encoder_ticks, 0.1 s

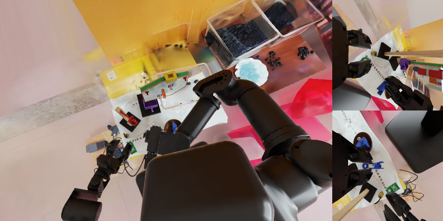R joints 113 -166 -65 -120 41 62 79, 272 32 61, 19 -2 -98, 56 82 10, 21. L joints 32 58 -14 -116 30 5 -9, 311 197 40, 59 -57 -57, -70 -72 0, 42. Camera 158 26 900, 24 -13 -96, -45 -89 1
3339,165,1311,681,2515,2757,2944,21,2413,2710,1884,731,2387,2100,1941,42

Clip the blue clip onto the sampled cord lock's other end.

3406,224,1269,639,2545,2795,2881,0,2413,2710,1884,731,2387,2100,1941,42
